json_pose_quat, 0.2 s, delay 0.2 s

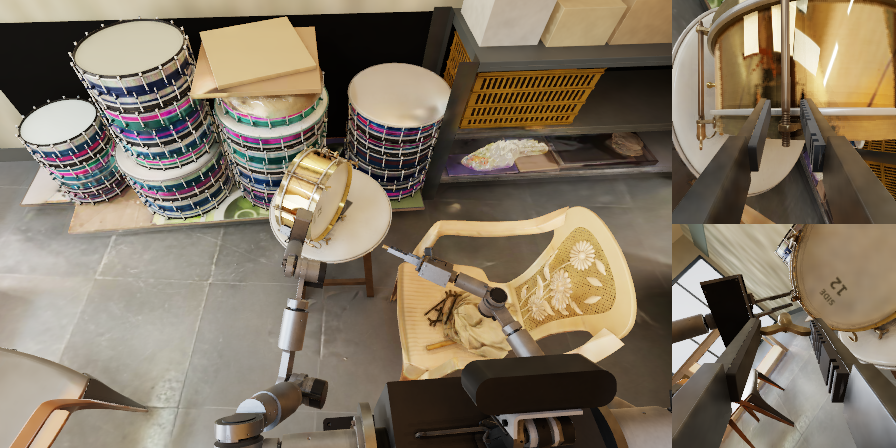R 533 15 369, 54 84 -1, 57 -37 -74, 31. L 676 286 338, 84 -7 -54, 50 -32 81, 21. Camera -46 230 1328, 58 -4 -81, -7 -100 1
{"right": {"position": [0.533, 0.015, 0.369], "rotation": [0.558, -0.707, -0.062, -0.430], "gripper": 0.031}, "left": {"position": [0.676, 0.286, 0.338], "rotation": [0.302, 0.724, 0.498, 0.370], "gripper": 0.021}}

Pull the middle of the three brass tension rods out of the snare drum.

{"right": {"rotation": [0.559, -0.707, -0.063, -0.429], "gripper": 0.000}, "left": {"position": [0.680, 0.287, 0.335], "rotation": [0.304, 0.721, 0.501, 0.369], "gripper": 0.022}}
